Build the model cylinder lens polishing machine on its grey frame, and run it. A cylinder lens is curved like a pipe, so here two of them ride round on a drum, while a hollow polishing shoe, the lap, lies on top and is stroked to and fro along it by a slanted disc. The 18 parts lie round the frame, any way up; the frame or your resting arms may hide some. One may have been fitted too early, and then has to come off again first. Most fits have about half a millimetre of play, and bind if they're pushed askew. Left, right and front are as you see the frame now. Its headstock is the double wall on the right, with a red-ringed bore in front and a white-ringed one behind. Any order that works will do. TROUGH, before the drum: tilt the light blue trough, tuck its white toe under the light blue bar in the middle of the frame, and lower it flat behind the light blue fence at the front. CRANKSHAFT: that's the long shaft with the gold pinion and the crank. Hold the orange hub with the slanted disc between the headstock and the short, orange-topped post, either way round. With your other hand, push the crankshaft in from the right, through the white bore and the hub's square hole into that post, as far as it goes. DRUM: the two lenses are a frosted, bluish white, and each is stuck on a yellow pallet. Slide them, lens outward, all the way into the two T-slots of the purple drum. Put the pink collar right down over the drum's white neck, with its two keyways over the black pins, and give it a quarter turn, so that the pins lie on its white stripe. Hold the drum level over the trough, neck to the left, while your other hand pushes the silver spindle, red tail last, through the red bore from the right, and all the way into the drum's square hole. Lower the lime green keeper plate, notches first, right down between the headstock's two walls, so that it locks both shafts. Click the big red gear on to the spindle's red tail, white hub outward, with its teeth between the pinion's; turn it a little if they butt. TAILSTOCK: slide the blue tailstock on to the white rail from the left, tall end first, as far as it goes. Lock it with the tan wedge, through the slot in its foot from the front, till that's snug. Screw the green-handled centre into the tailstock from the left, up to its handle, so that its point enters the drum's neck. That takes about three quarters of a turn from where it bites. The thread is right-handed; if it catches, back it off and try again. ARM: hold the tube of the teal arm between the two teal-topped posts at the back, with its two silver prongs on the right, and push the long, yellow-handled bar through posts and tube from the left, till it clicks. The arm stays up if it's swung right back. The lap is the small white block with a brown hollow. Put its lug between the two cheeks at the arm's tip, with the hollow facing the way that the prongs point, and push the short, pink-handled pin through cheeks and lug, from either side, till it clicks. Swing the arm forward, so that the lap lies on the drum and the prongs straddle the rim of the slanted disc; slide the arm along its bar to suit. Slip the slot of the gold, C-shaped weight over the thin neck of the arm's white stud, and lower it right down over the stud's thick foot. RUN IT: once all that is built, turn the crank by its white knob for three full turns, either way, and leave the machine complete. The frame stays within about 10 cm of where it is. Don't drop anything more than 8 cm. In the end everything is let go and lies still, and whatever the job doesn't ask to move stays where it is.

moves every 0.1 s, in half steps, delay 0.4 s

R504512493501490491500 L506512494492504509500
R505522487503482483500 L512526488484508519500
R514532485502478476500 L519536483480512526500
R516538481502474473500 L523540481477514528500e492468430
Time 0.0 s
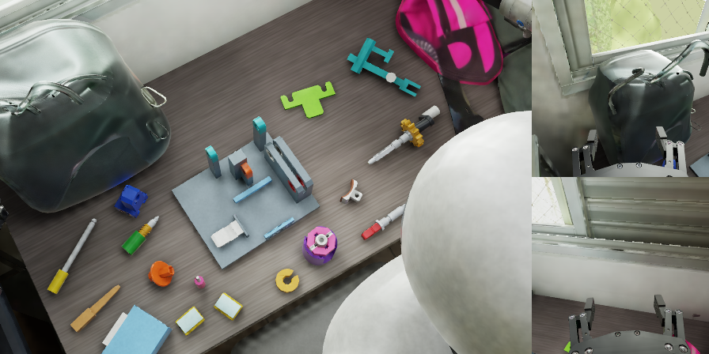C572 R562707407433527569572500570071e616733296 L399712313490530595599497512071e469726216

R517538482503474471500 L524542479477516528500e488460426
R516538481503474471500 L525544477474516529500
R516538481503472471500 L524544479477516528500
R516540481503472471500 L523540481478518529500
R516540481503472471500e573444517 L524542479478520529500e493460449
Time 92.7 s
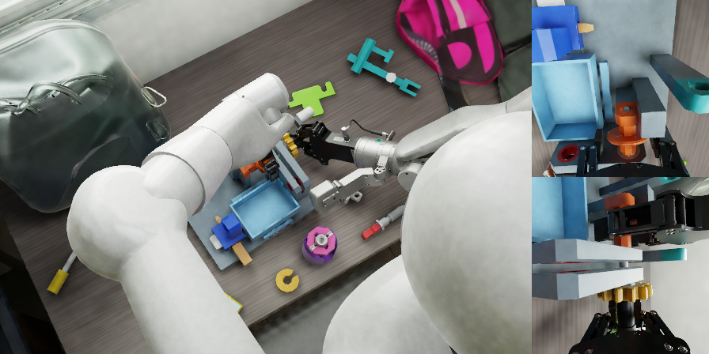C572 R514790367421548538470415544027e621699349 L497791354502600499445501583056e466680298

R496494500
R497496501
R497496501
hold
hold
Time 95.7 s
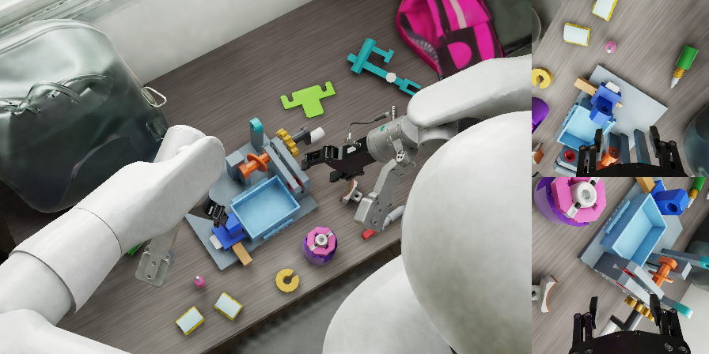C572 R524779344443582496418443508061e626676356 L469767319500600500404500528056e434663262

R495492474501476482500 L461486456501476503500
R497492466501472478500 L459486451501474503500
R493490464501470478500 L475492467500484500500
R493490464500470477500 L493496489
R492494465501468475500
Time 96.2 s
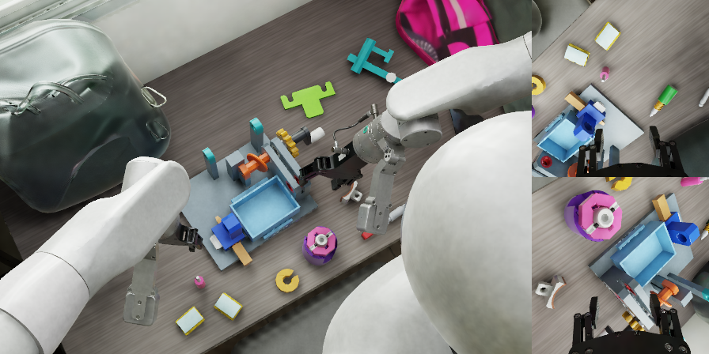C572 R524777338458590487410456492061e617673359 L460764308500600500400500507056e430658250

R492494465502468476500
R493498464502468476500e422504503
R493500464502468476500e419508499
R494502475499482486500
R497506477500484488500
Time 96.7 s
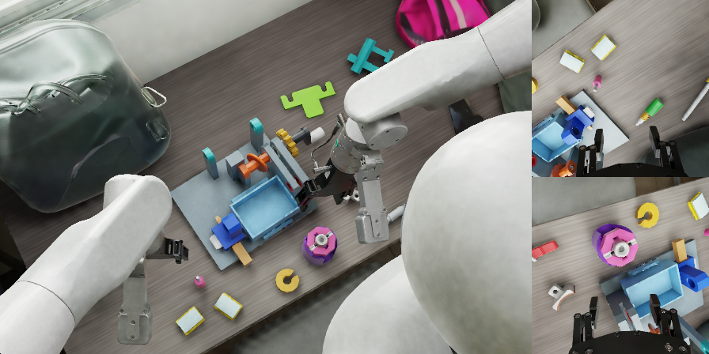C572 R524775328483596479409477467061e602670363 L456763303500600500400500500056e429657243

R502508480500482484500
R501508475500482484500
R499508486502490489500
R502510489500492493500
R505512491500492493500
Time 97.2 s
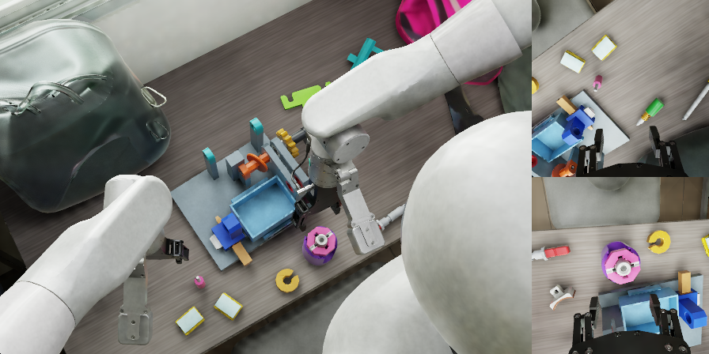C572 R523776322502597478415490449061e588671362 L457763303500600500400500500056e429657243

R506512490501492491500
R506512490501492491500
R506514490501492491500e464494490
R507512492500494493500e470488492
R500504500
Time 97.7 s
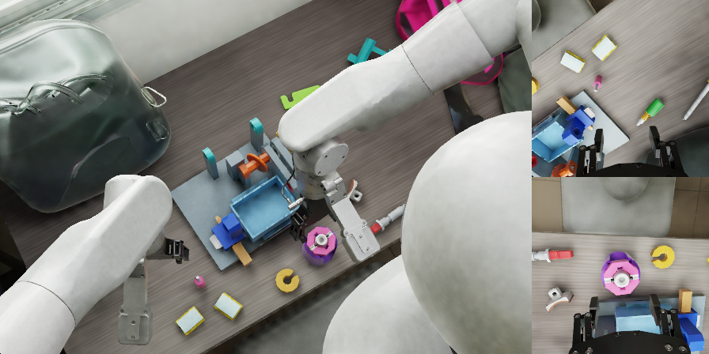C572 R523777319511597479419497442061e579671361 L457763303500600500400500500056e429657243

hold
hold
hold
hold
hold
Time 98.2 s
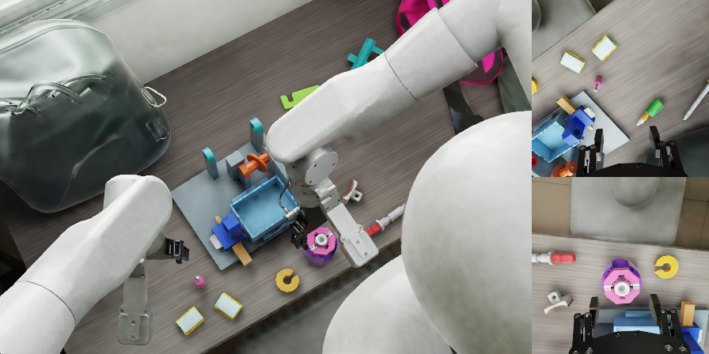C572 R524779317516597479421500438061e574671359 L457763303500600500400500500056e429657243

R504518498
R506530494
R508534491
R504522493
R503518495
R502516497
R505518496
R502516497
